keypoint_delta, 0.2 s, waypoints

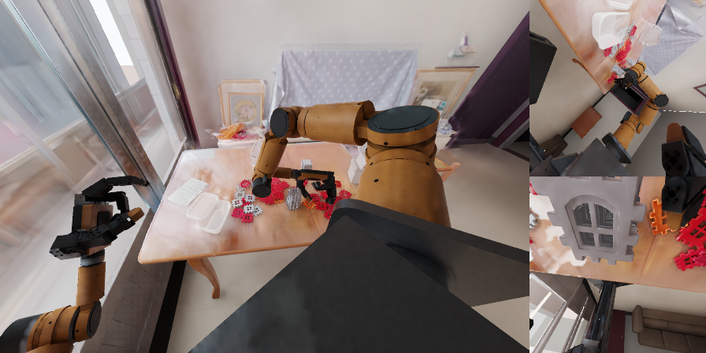R 257 641 547, 3 84 -54, -85 31 42, 69, tips -94 -71 151, -118 -143 154, -93 -160 151, -38 -91 41, -19 -109 34. L -334 357 302, 97 -2 26, -26 -10 96, 69, tips -93 70 152, -117 143 154, -92 160 151, -37 91 42, -18 109 35. Base. Head -38 42. Camera 686, 0 66 75, 100 0 0

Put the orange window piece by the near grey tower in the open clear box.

R500507500496500503503498499t500500500i499499500m500500500r500500501l500500500 L500500500501500495499500504t500500500i500500500m499501500r500500500l500500499 B500500501 E501500
